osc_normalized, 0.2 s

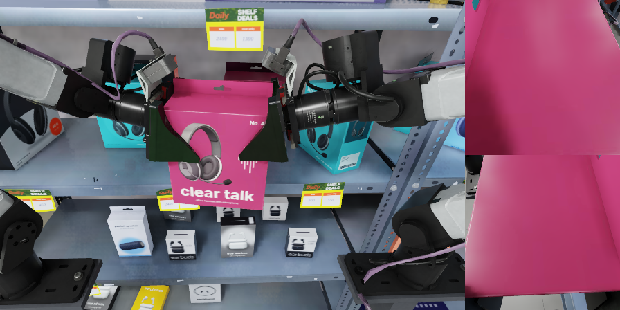R 161 -50 180, 17 94 -28, 98 -19 -3, 76. L 175 39 172, -18 -97 -17, -98 18 -1, 86. Camera -256 -4 424, 84 -3 -55, -3 -100 1

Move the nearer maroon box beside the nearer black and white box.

[0.000, 0.000, 0.000, 0.000, 0.000, 0.000, 0.21, 0.000, 0.000, 0.000, 0.002, -0.009, 0.001, -1.00]
